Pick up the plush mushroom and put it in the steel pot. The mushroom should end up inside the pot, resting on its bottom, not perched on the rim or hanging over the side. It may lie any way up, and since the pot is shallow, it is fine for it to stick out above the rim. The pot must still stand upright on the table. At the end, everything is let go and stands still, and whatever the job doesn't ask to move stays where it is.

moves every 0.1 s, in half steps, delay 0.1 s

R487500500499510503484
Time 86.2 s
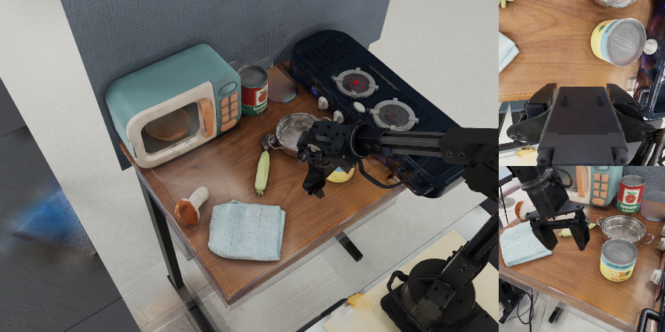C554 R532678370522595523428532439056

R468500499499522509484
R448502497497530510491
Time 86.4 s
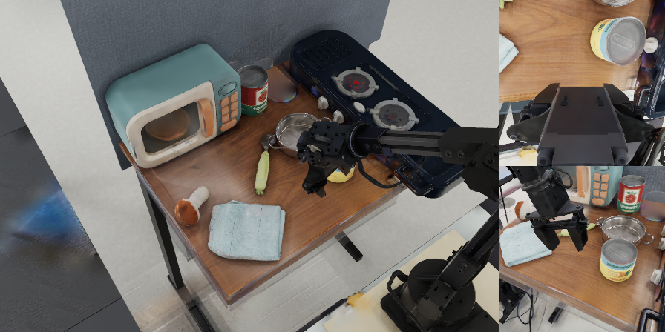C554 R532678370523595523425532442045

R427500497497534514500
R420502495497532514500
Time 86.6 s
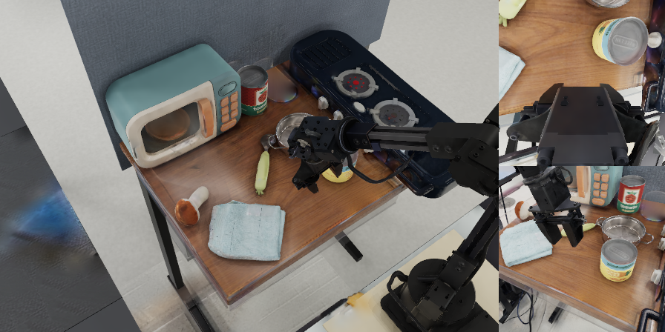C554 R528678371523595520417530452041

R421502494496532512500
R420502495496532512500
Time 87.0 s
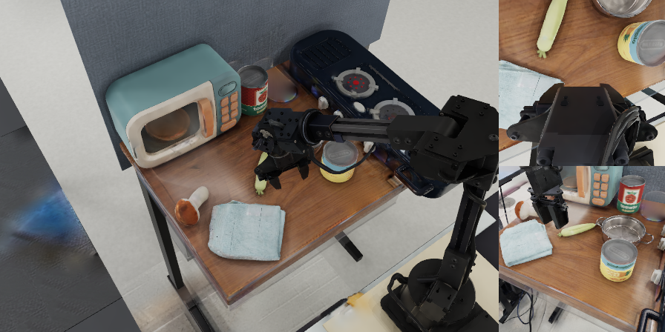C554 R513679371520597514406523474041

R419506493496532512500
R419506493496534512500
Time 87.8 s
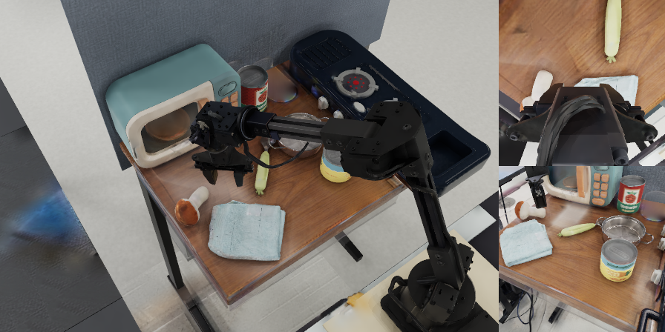C554 R488682372511599506402510518041

R447508489497518510500
R464506488496510506500
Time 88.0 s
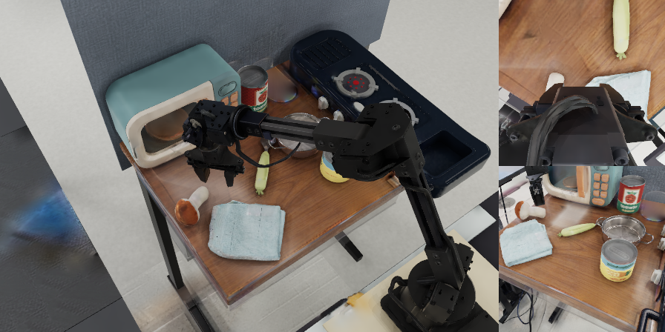C554 R483682373509599505404507526041

R472506487496512506500
R471504489496518508500
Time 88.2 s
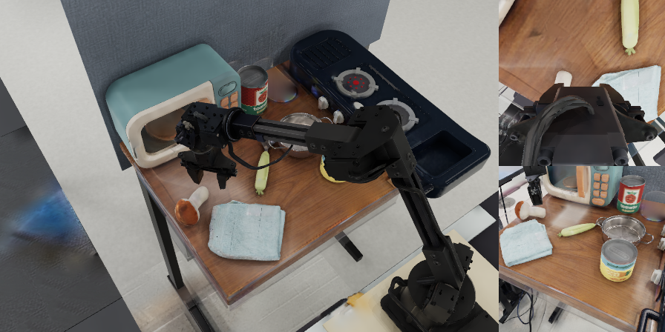C554 R481683373508600504405507529041

R469504490497516510500
R473506489496512508500
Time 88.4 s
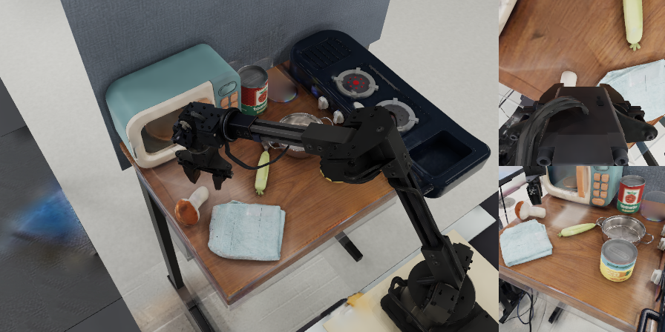C554 R479684373507600504407505535041

R474504488496510508500
R475504490496510508500
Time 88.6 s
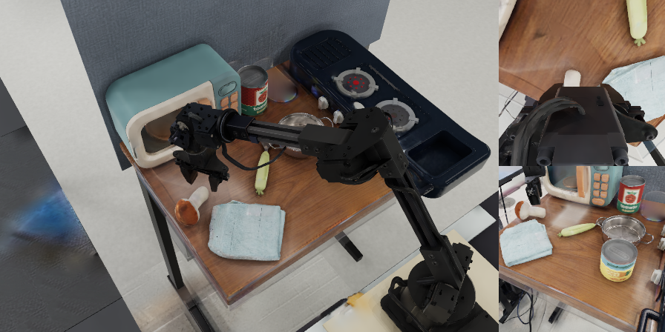C554 R478685373506600503408505539041

R474506488498510507500
R475506490498512507500
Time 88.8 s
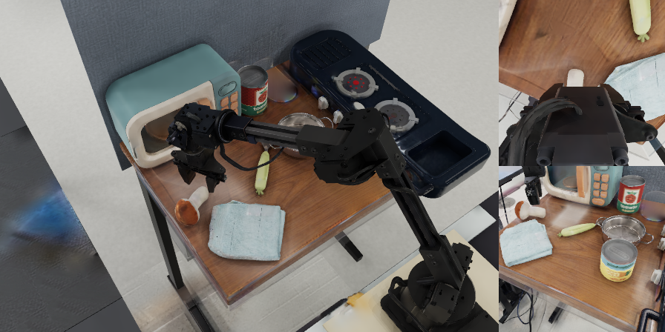C554 R477685373506600502410504543041

R481504488496506508500
R485500488498502507500
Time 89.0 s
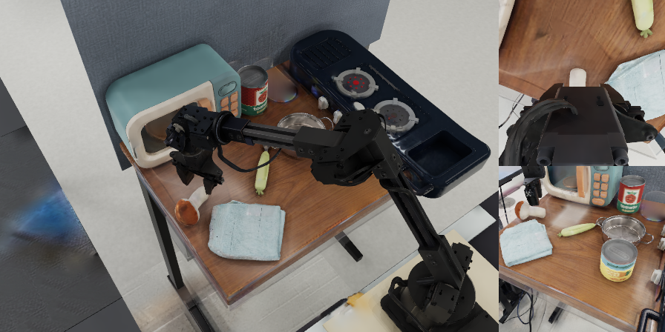C554 R476686372505600502411504546041

R486496490498502507500
R487496492
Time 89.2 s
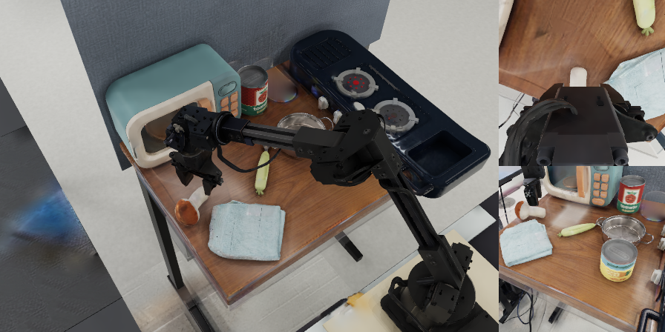C554 R476686372505600501411504546041

R488498490
R488498491
R492498494
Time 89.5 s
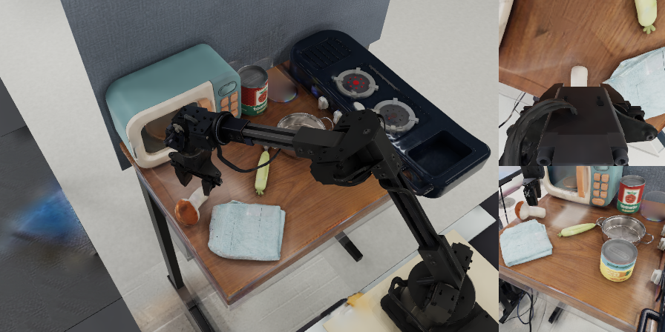C554 R475686372504600501411503546041

R494496496
R496498495
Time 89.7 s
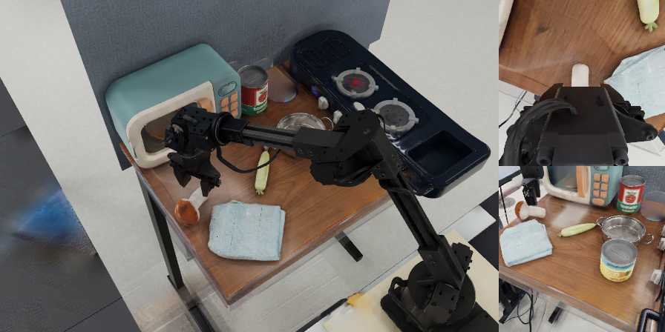C554 R475686371503600501411502546041

R497500499
hold
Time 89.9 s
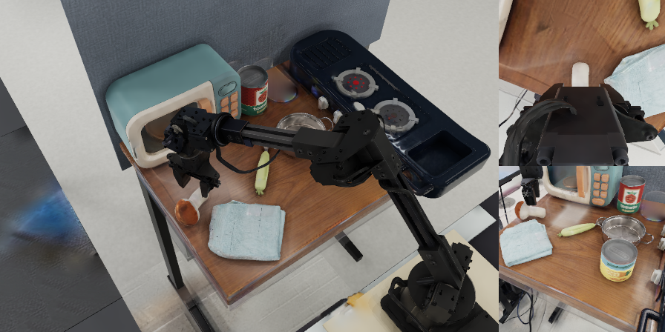C554 R475686371503600501412502547041

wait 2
R503516501
R506532504502498499500
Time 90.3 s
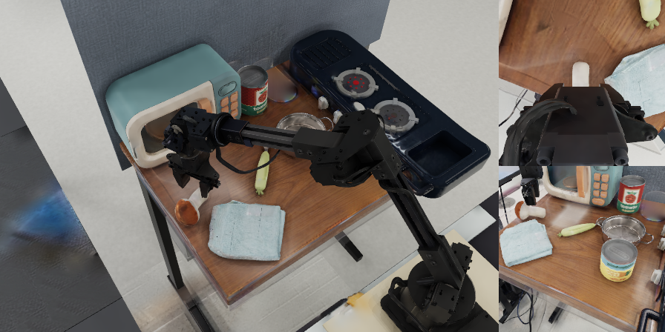C554 R474686371502600501412501547041

R508528504
R509530501
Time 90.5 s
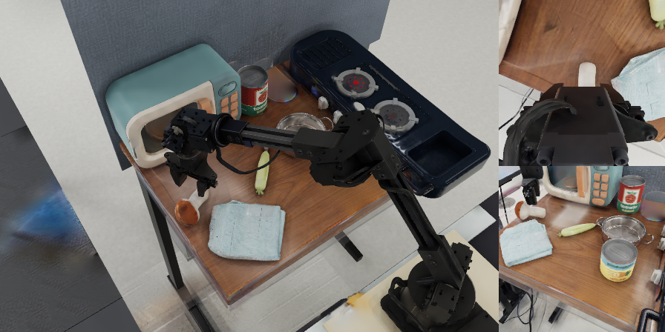C554 R473687372499600502412498547041

R506532500
R507530502
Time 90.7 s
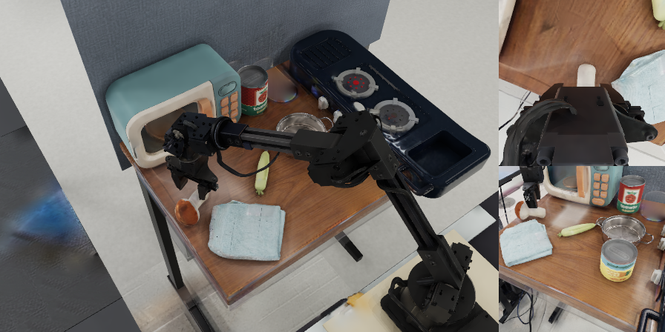C554 R473689372499600502411498546041

R507528502
R506522500
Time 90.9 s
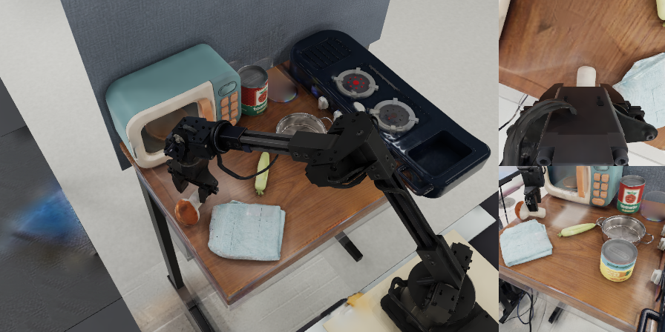C554 R473692372500600502411499546041

R507520502499496496500
R509522501
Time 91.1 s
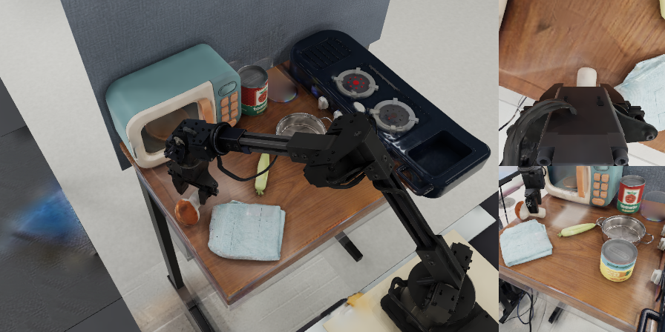C554 R473693372500600502411499546041

R507522502
R507520502499498496492
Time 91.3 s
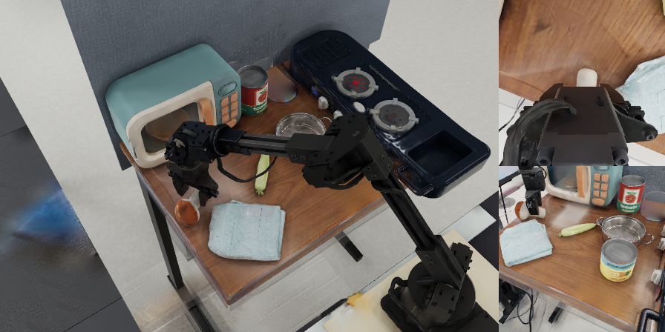C554 R473695372500600502411499546041

R508516504499498496492
R507510502499498498484
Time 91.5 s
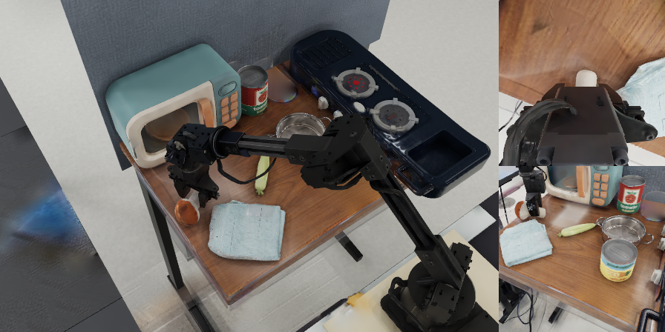C554 R473696371501600502411500546036

R507508502499496498484
R507508502499496498484
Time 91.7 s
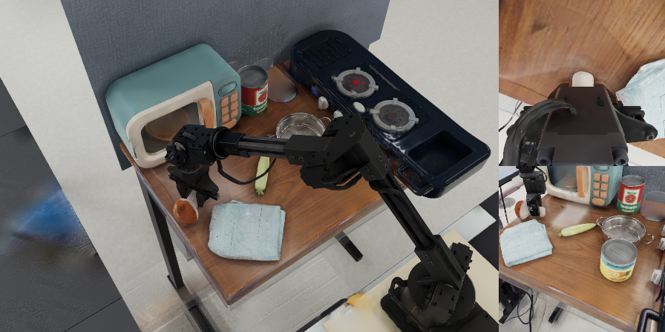C554 R473696372500600502411499546025

R507506502499498498486
R507508502499498496488
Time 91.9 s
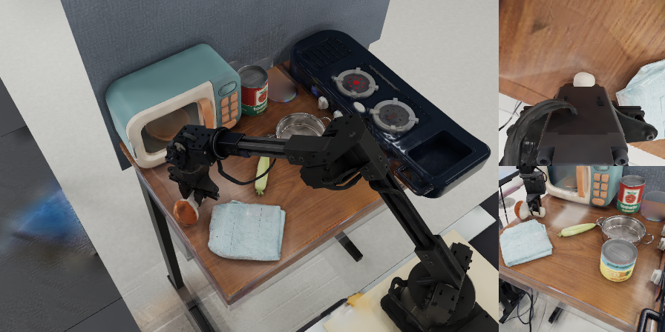C554 R473696371500600502411499546018

R504504501499498498488
R504504499499500498493
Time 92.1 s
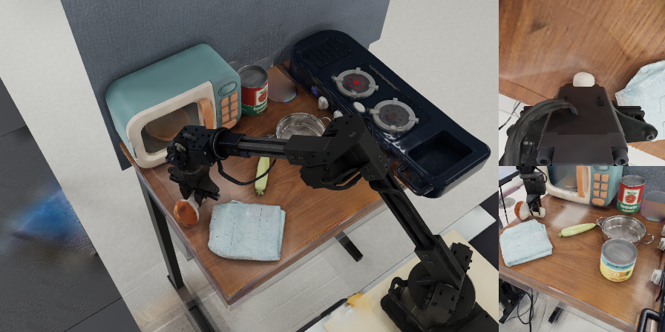C554 R473697371500600502411500545017

R502502499500500500493
R502500499500500500493
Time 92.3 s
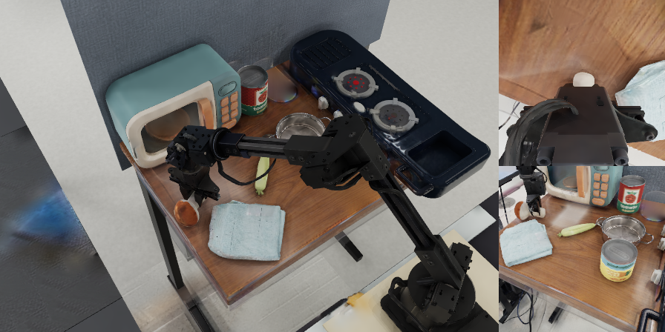C554 R474697371501600502411500545017

hold
hold
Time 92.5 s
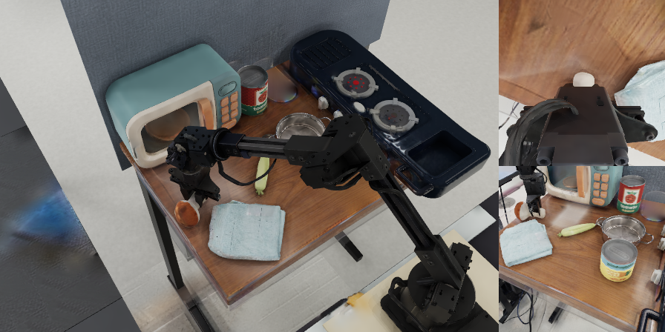C554 R474697371501600502411500545017

hold
R505478507
R509454514
R527452529
R543450544
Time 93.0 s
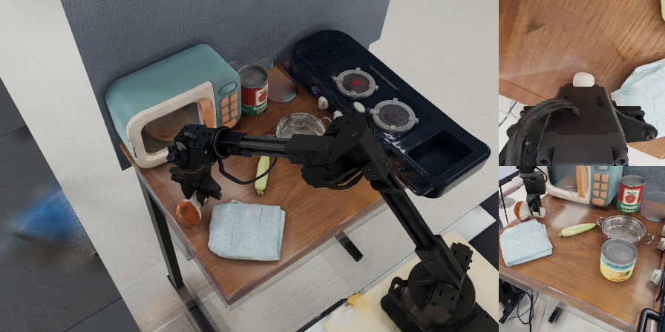C554 R475695372502600501410501544017

R544460540
R549468542
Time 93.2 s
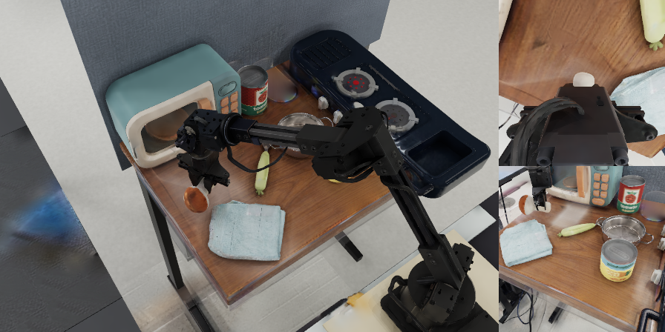C554 R479691376501600502410500544017

R554472544
R548474538
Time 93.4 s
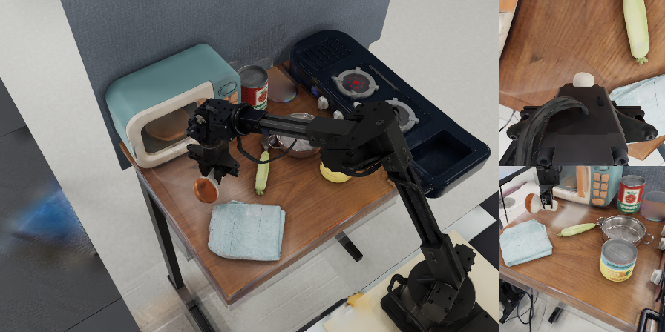C554 R483689379501600501410500544017

R552476543
R555478546
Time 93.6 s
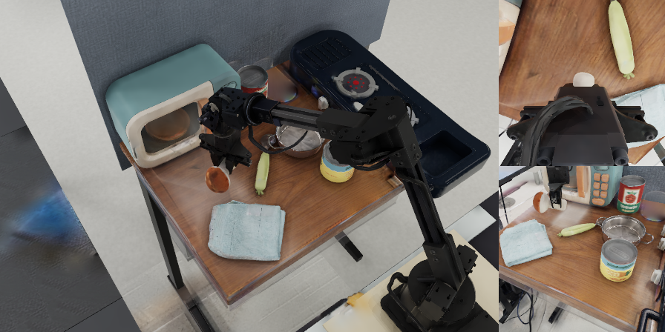C554 R488687384501600501410500544017

R550480539
R553480541
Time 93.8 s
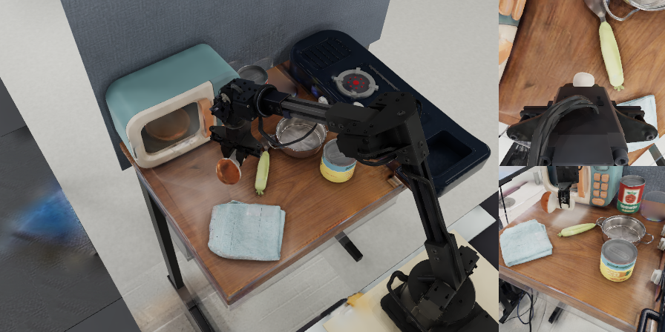C554 R493686387501600501410500544017

R558484543
R550484539
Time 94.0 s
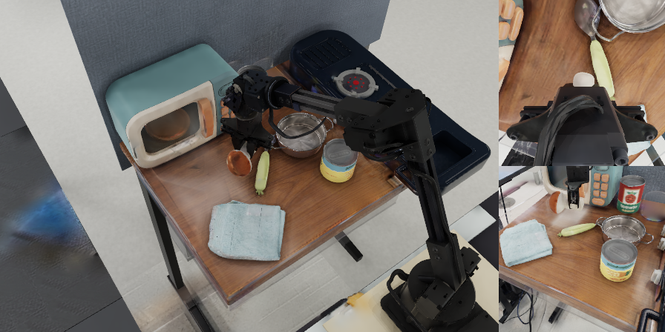C554 R498685391501600501410500544017

R553486542
R559488545
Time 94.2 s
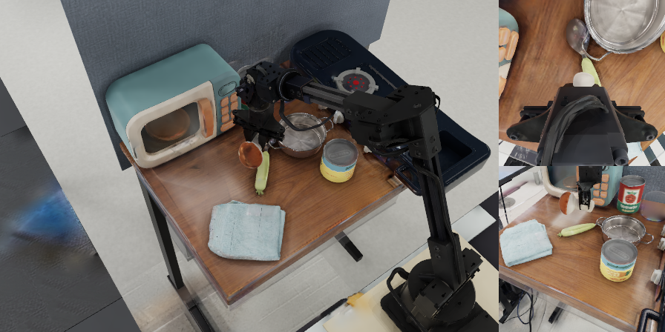C554 R503684395501600501410500544017

R552488539
R553490542
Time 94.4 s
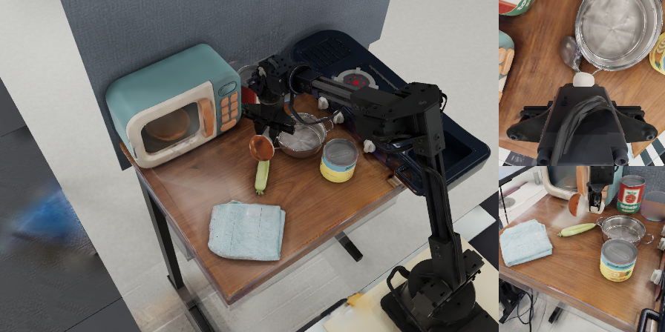C554 R508684399501600501410501544017

R551492541
R548494538
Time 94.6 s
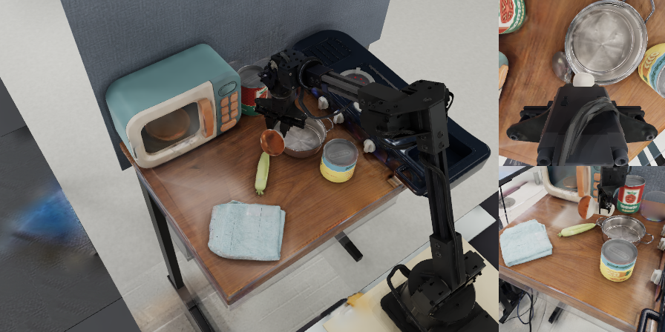C554 R513684402501600500410501544017

R532492525
R524494521
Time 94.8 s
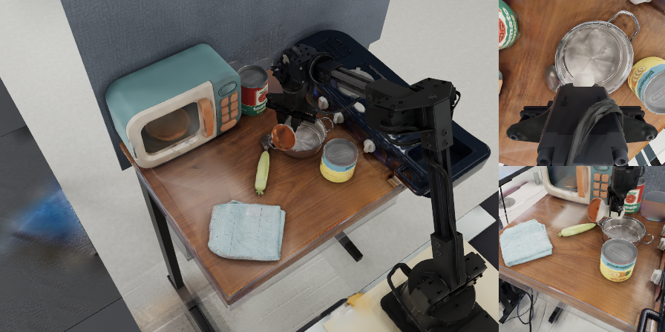C554 R517684405501600500411501545017

R521496522
R521498522
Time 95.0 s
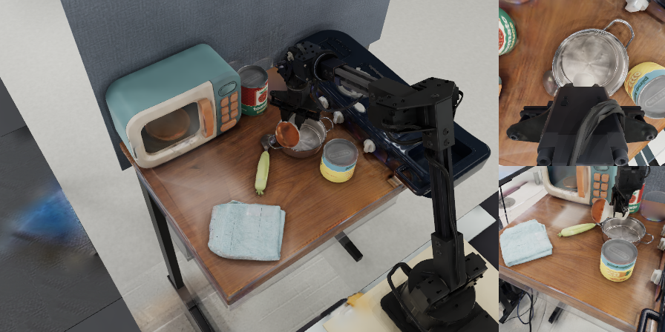C554 R519684406501600500410501544017

R524500519
R518500515
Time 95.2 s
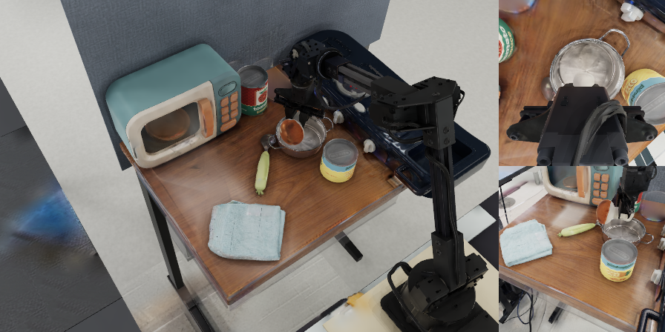C554 R521684408501600500410501545017

R510496511
R508498512
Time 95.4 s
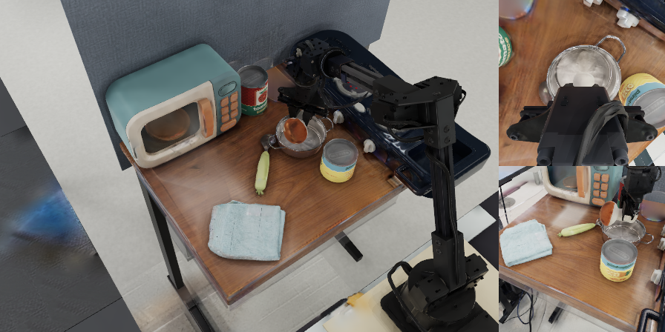C554 R522685409501600500411501545017

R510500511
R513504512
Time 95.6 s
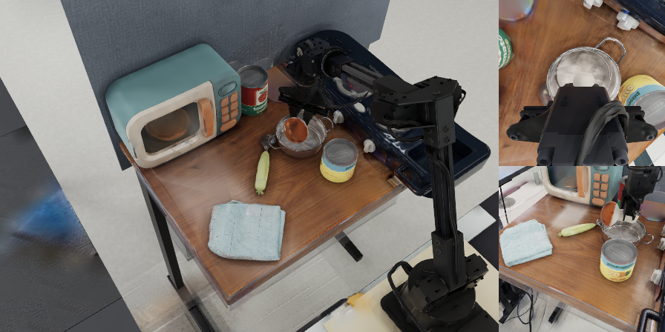C554 R523685409501600500410501544017

R511502513
R508500512
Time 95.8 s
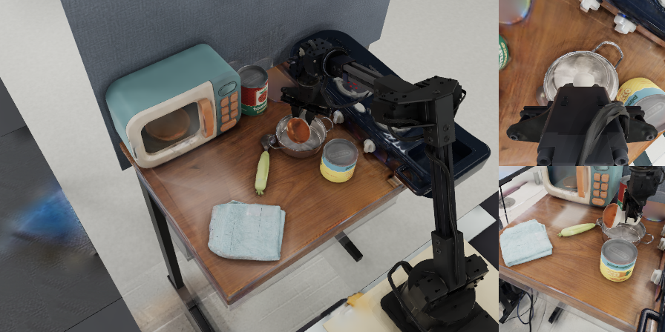C554 R524686410501600499411502545017

R503496509
R501494508
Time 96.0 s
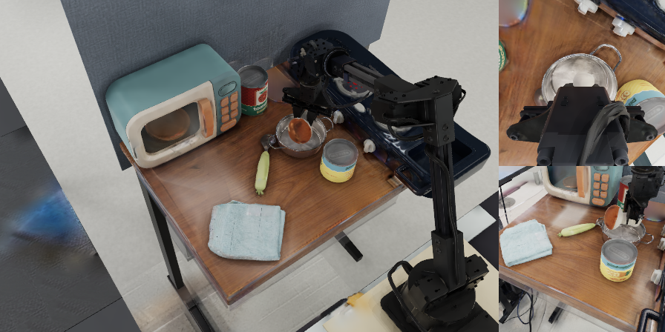C554 R525686410502600499411502545017

R502494506
R500494506
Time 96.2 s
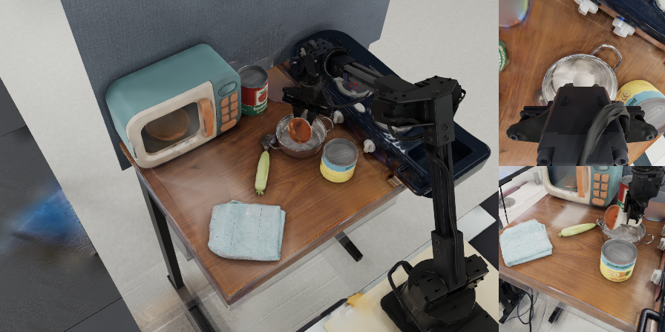C554 R525686410501600499411502545017

R502496506
R503498503
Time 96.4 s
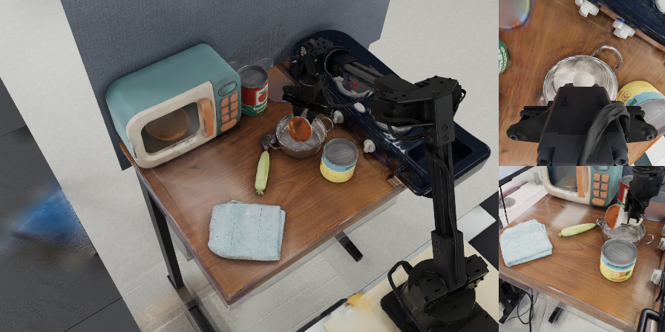C554 R525686411501600500411501545017

hold
hold
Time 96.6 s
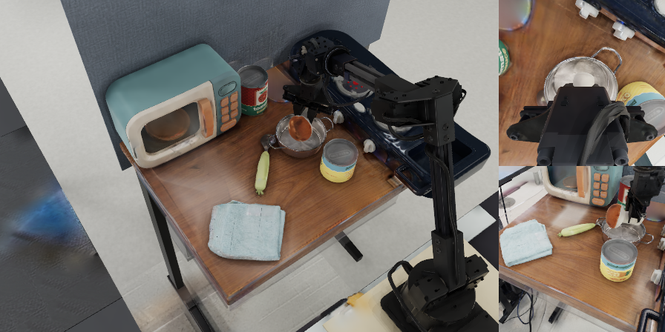C554 R525686411501600500411501545017

hold
R498516501
R496530501
R497526499
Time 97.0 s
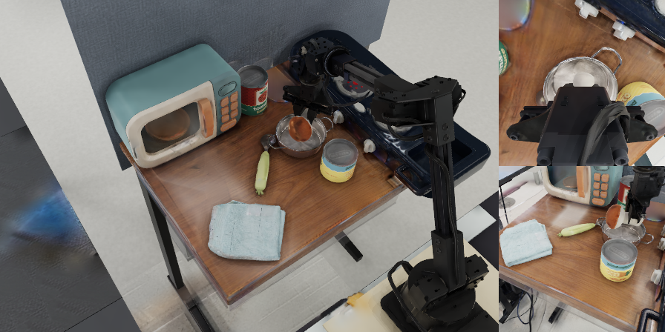C554 R525687411501600499411501545017

R499524498
R497522499
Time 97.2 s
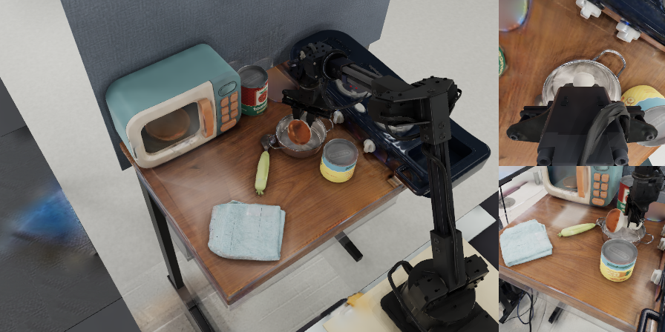C554 R524689412501600500411501545017

R499524498
R501522497
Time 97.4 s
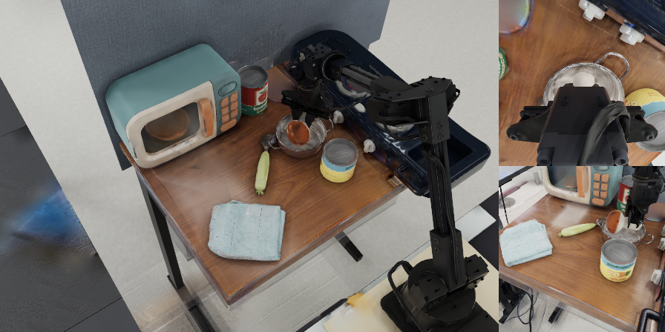C554 R524690412501600501411500545017

R501520496
R501518496
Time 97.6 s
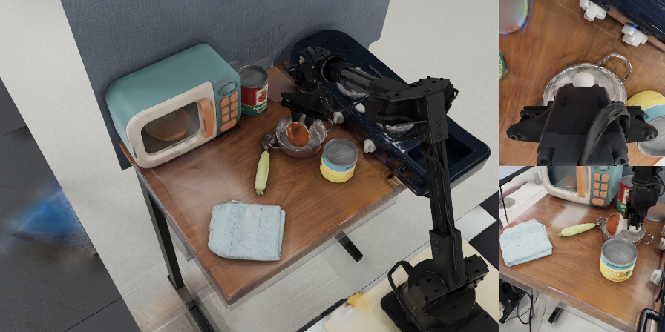C554 R524692412501600501411500545017

R503520497
R501518497
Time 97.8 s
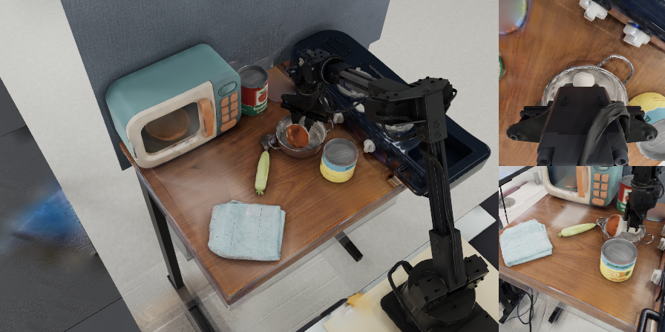C554 R524693412501600501411500545017

R503514497
R501508496
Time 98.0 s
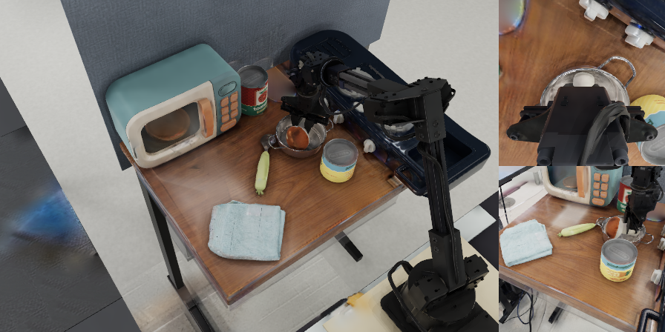C554 R524694412501600501411500545017

R501504497
R501506497
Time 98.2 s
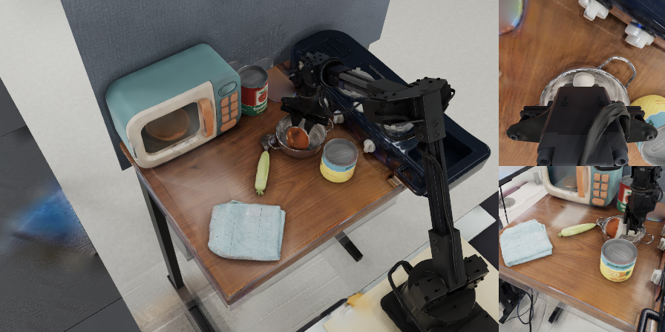C554 R524695412501600501411501545017

R501506497
R501504497
R501504497
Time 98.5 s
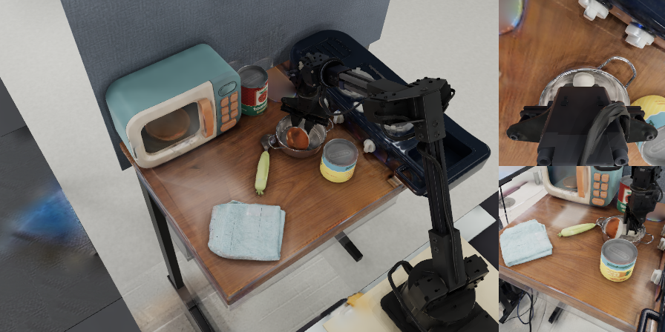C554 R524695412501600501411500545017

hold
hold
